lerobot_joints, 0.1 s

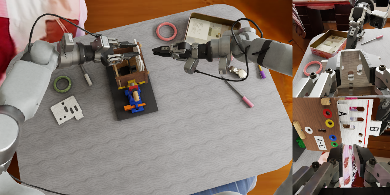R joints -148 -51 62 68 -16 34 49, 604 -106 207, 37 90 -24, 9 23 97, 20. L joints 155 66 -85 -49 -95 -22 63, 607 -36 250, -1 -94 -33, -100 1 1, 27. Camera 106 63 1254, 31 -9 -95, -26 -97 0
{"right_j1.pos": -148.1, "right_j2.pos": -50.7, "right_j3.pos": 62.2, "right_j4.pos": 67.7, "right_j5.pos": -16.2, "right_j6.pos": 33.8, "right_j7.pos": 48.5, "right_grip.pos": 19, "left_j1.pos": 155.1, "left_j2.pos": 66.5, "left_j3.pos": -85.0, "left_j4.pos": -49.1, "left_j5.pos": -95.3, "left_j6.pos": -22.2, "left_j7.pos": 63.3, "left_grip.pos": 27}

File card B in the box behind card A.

{"right_j1.pos": -148.1, "right_j2.pos": -50.7, "right_j3.pos": 62.2, "right_j4.pos": 67.7, "right_j5.pos": -16.2, "right_j6.pos": 33.8, "right_j7.pos": 48.5, "right_grip.pos": 19, "left_j1.pos": 157.8, "left_j2.pos": 67.6, "left_j3.pos": -84.8, "left_j4.pos": -46.2, "left_j5.pos": -95.3, "left_j6.pos": -23.6, "left_j7.pos": 64.0, "left_grip.pos": 0}
